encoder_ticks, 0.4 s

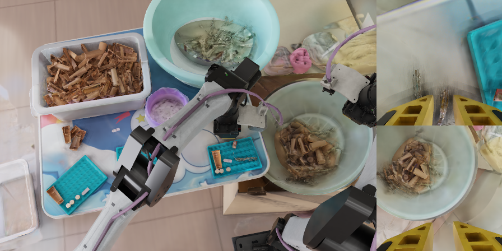R joints -40 83 79 -67 -2 -83, 247 -429 200, 28 -18 -94, 65 -69 32, 17. L joints -50 149 134 -69 7 53, 316 -182 13, -4 -15 -99, -97 24 0, 18. Camera -1 -12 857, 38 -7 -92, -18 -98 0
1596,2995,2946,1290,2020,1102,17,1475,3747,3567,1261,2133,2652,18

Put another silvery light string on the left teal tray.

1596,2995,2946,1290,2020,1102,18,1473,3733,3535,1282,2135,2658,19
